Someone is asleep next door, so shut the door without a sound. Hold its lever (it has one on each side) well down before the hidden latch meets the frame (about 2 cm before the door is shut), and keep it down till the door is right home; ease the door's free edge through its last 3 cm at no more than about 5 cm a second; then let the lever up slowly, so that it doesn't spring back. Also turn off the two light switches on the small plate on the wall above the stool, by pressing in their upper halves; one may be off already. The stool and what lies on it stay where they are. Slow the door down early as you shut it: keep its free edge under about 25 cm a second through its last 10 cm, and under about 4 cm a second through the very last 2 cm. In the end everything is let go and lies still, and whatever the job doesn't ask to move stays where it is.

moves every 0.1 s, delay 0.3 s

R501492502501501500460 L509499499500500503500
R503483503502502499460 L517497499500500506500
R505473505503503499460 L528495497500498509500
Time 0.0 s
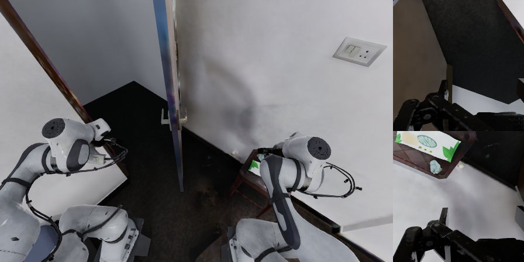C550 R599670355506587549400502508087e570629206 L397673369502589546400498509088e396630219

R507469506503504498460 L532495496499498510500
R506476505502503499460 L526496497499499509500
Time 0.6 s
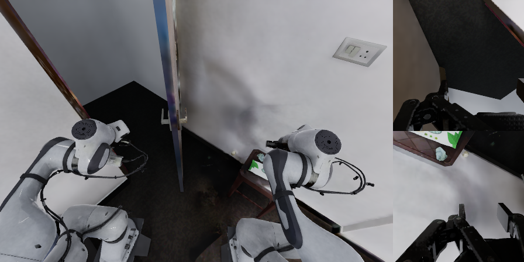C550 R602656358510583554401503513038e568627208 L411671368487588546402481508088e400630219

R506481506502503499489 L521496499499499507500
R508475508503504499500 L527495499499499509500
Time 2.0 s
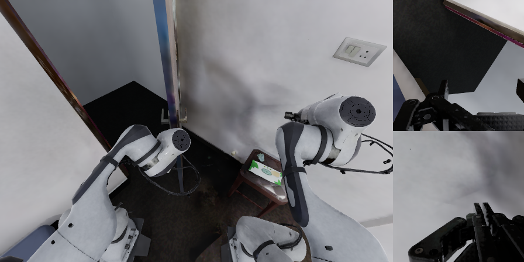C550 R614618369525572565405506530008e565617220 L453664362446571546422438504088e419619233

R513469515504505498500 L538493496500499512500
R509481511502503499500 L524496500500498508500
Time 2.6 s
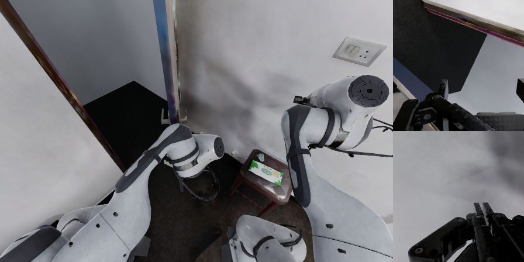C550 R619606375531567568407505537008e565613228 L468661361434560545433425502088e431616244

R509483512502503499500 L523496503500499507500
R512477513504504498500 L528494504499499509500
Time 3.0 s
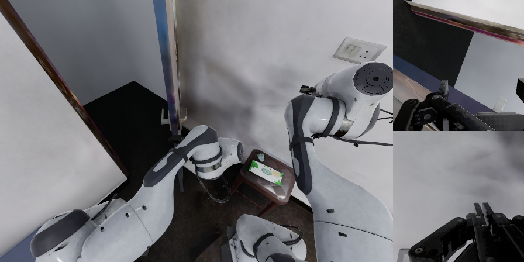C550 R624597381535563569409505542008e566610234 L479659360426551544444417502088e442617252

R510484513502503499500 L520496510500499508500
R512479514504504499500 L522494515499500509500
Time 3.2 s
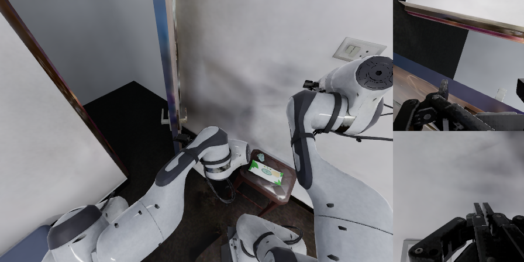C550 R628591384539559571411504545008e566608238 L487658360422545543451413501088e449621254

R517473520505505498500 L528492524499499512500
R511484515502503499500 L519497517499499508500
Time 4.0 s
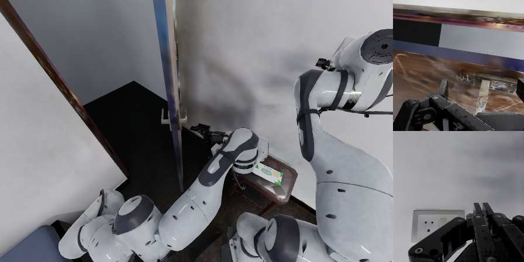C550 R639575396547551572416502553008e571604253 L501654377412523541475403500088e473641270

R516480519504504498500 L504495530499499509500
R513487518503503499500 L504502528500499509500
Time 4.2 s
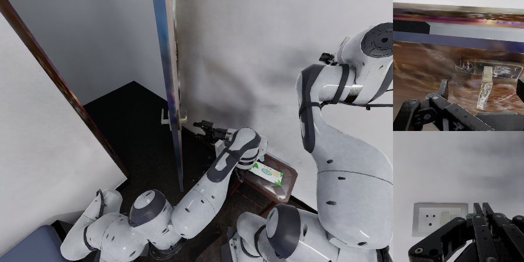C550 R641573398549550572416502555008e572603257 L503655380411518541480402500088e476646275

R510488512503502499500 L506498517500500506500
R507489508502502499500 L505495510499500504500
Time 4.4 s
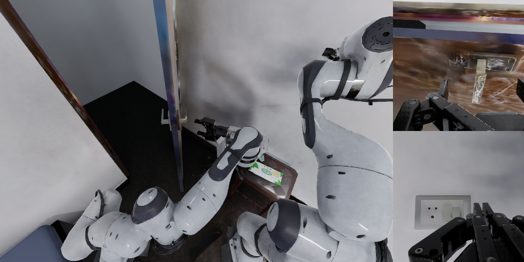C550 R644569402551547572418502557008e574602261 L503653387409512540487401500088e478650280

R506492508 L502497511499499504500
R506494508501502500500 L501500513500499504500
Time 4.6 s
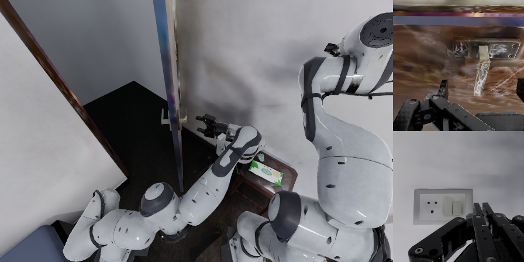C550 R647566405553545572419501559008e575602264 L505653391409507541492400500088e480654285

R505494505 L502500509500500503500
R503495504 L503498505500500502500
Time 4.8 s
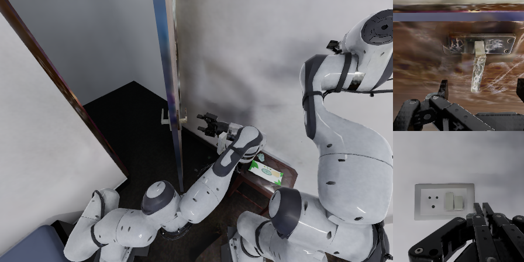C550 R648565406553544572419501559008e577602266 L505652394409505540494400500088e481656288

R503496505501501499500 L502498505500500502500
R504496505 L501499507500499503500
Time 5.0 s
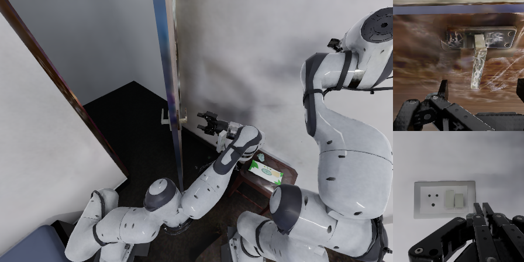C550 R649564407554544572420500560008e577602268 L505653396408503540496400500088e481658290

R504496506 L501500508
R503497503 L502499504
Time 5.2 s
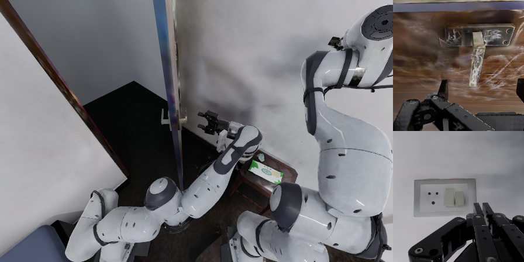C550 R650563408555543572420500561008e578602269 L506652397408502540498400500088e481659292

R501498501
hold
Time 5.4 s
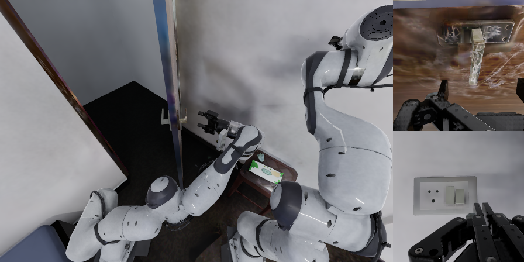C550 R650562409555542572421500561008e579602270 L506652398408500539500400500088e481661294

hold
hold
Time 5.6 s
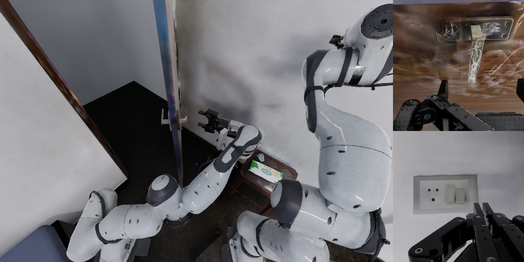C550 R651562409555542572421500561008e579602271 L506652399408500539500400500088e481661295

hold
hold
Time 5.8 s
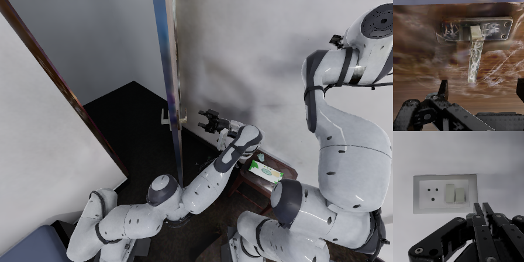C550 R651562409555542572421500561008e579602271 L506652399408500540500400500088e481661295

R509501504500501500500 L489500505500499501477
R517502508 L479500510500498501477
R522502512501501500494 L473500514500498500461
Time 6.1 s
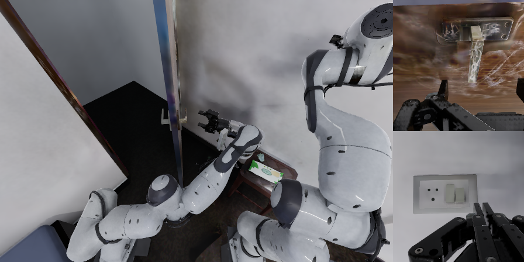C550 R651562409555542572421500561008e579602271 L506652399408500539500400500088e481661295

R521501512501500500494 L476499512500499499470
R518501512500500500493 L478499509500499500471
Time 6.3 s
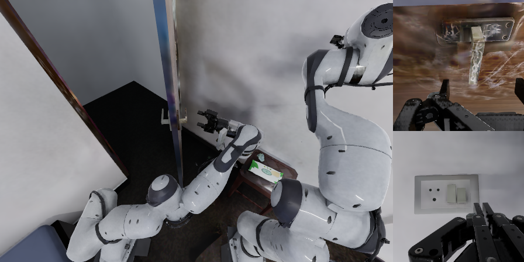C550 R654563410556543571422500562008e580602273 L502653401407499537501400500075e481660294

R518502513 L478500508500500500480
R515505517 L479500507501500500486
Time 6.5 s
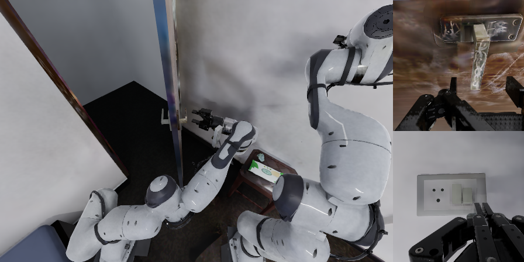C550 R658563412557542571422500562004e582603275 L498652403407500536500400500061e481659293

R514506517 L479498506501501500495
R510506516 L488498503500501501464
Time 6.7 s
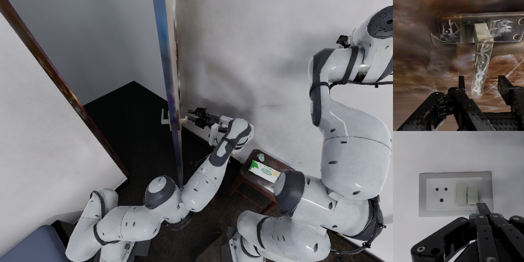C550 R662564415557542571422500563000e584603279 L492653406407500535500400500038e480656291

R509506513 L496500501500501500467
R505504508 L502499499500500500470
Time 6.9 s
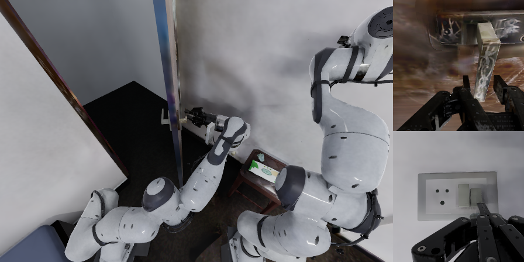C550 R666565418557543570422500563000e587604282 L488652407407500535500400500033e480655289

R504503506 L500499500500500500479
R504504506 L499499500500500500482
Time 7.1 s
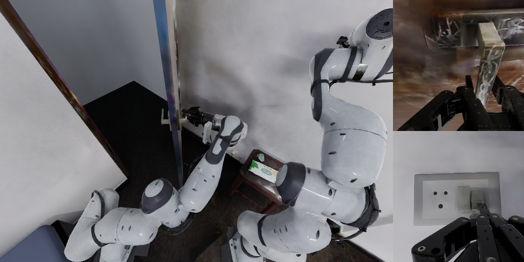C550 R667567420557543570422500563000e588605284 L487653408407500536500400500025e480654288

R504503506 L499499500500500500482
R503503505 L499499500500500500482
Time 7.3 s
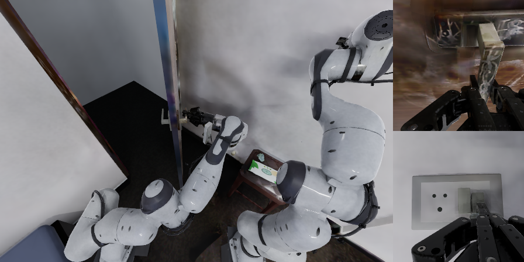C550 R668567421557543571422500563000e589605285 L487653408407500536500400500018e480654288

R502502504
R503504505
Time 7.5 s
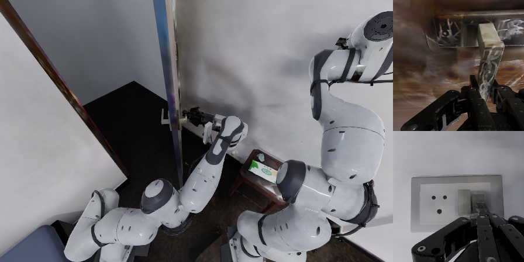C550 R669569423557543571422500562000e589605286 L487653408407500536500400500018e480654288

R504505507
R503503505
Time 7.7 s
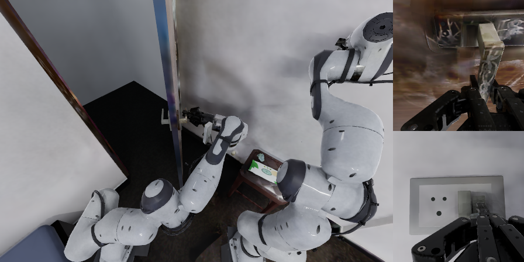C550 R669569423557543571422500562000e589606286 L487653408407500536500400500018e480654288

R503502504
R503503505
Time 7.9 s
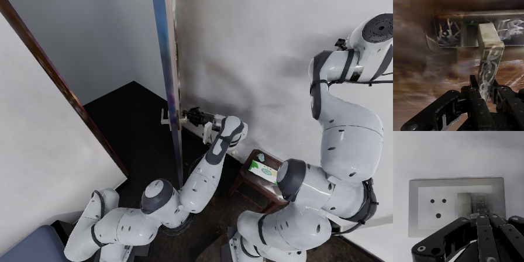C550 R670570424556543571422500562000e590606287 L487653408407500536500400500018e480654288

R503503505
R503503505
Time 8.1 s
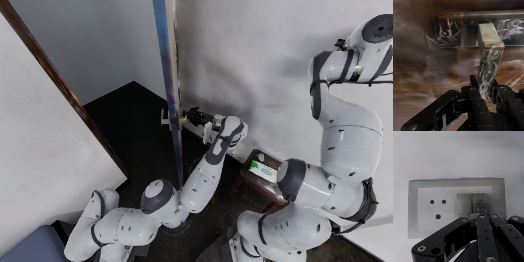C550 R670570424556543571422500562000e590606287 L487653408407500536500400500018e480654288

R503503505
R503503505
R503503505
R503503505
R503503505
R503503505
R503503505
R503503505
R503503505
R503503505
R503503505
R498496498 L494503499493501500490
R493488490 L488507498486502499490
R488485484501499500540 L474510495485504498490
R486488482500499500540 L464512493487504498490
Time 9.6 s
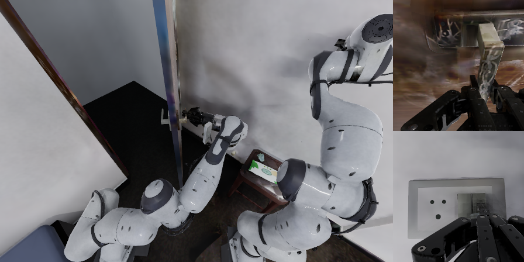C550 R670570424556543571422500562000e590606287 L487653408407501537501400504018e479652287

R490495488500500500540 L465510494490504499490
R492497490500500500540 L466510494490504499490
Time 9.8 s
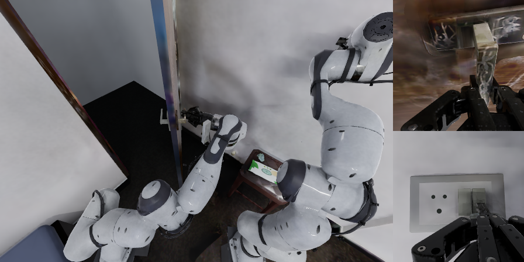C550 R668566420557542571422500562002e588605284 L484654407408506539500401515019e477647283

R490497488500500501540 L469510495489505500490
R488497485500500501540 L468510495489506499490
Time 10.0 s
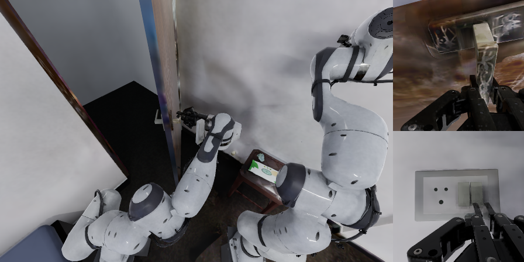C550 R665564417556542571422500562020e587604282 L475655406409510541500403523019e474641277

R489498487500500500540 L465510495489506500490
R492500490500500500540 L464510495489506500490
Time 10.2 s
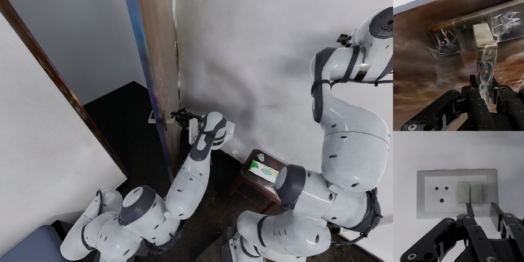C550 R664563415556542571422500562037e585604280 L469656406411513543501405531019e469635273

R493501491500500500532 L464510496489505500490
R496500495500500500524 L465510496489505500490
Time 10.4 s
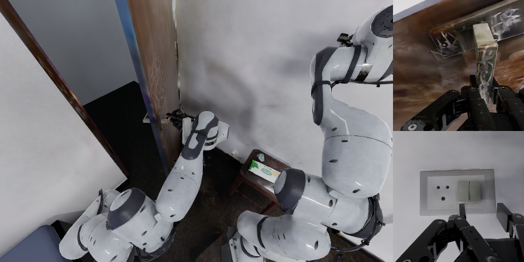C550 R661562412556542571422500562055e583603277 L462657405413516546503408538019e464630270

R498501498500500500515 L466509497490505500490
R500502501500500500506 L466509497490506500490
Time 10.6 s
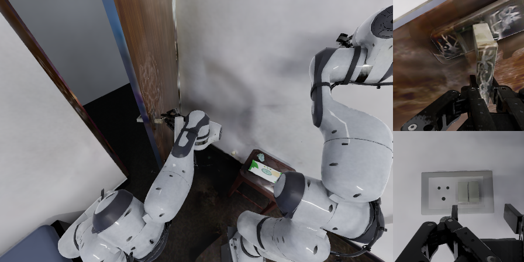C550 R660562411556542571422500562072e582603275 L454659405414519548506411546019e459625267

L481507497494504500490
L481507497494503500490
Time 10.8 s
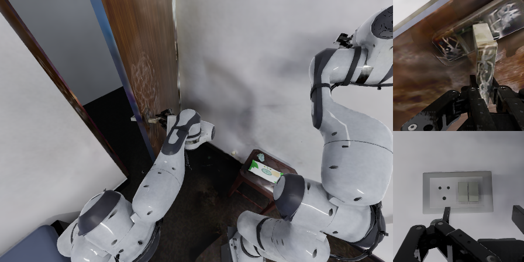C550 R659562410556542571422500562088e582603274 L447660405416522549508415552019e453621265

L479508497491504501490
L469509497489506501490
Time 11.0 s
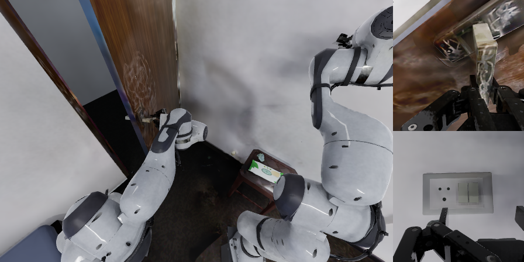C550 R659562410556542571422500562087e582603274 L441660405417524551510418556019e450618264

L474507498494503500490
L473504501499502499490
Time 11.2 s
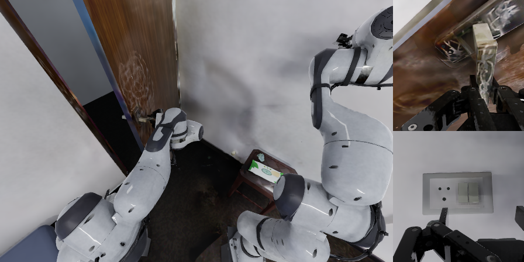C550 R659562410556542571422500562087e582603274 L437661405419526552514422561019e446616263

L476503502500504499490
L472503503500506499490
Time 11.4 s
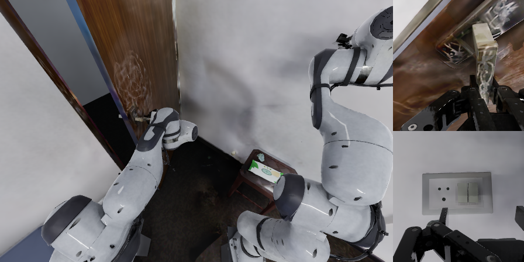C550 R659563410556542571422500562087e582603274 L429662406420529553517426565019e443615261

L465503505500506499490
L462503506501505500490
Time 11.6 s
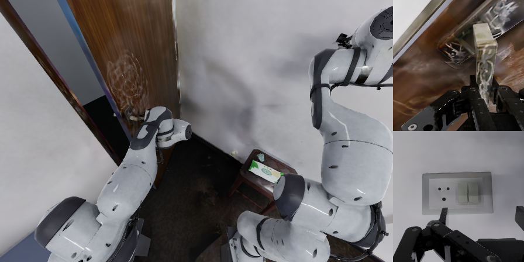C550 R659563410556542571422500562087e582603274 L425662407422529555518426565019e441614260

L464503506501505500490
L467503507501505499490
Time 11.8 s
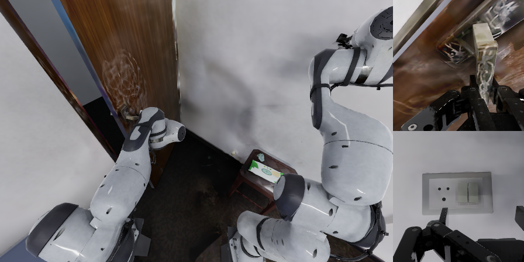C550 R659563410556542571422500562087e582603274 L418662409424529559521426564019e440614258

L468503507500505499490
L468503508500505499490
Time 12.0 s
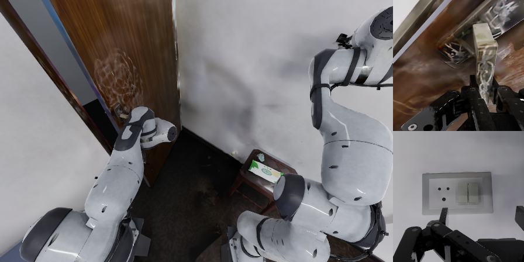C550 R659563410556542571422500562087e582603274 L410662411427529562524426563019e440614258

L467503509501505499490
L467503510501504499490
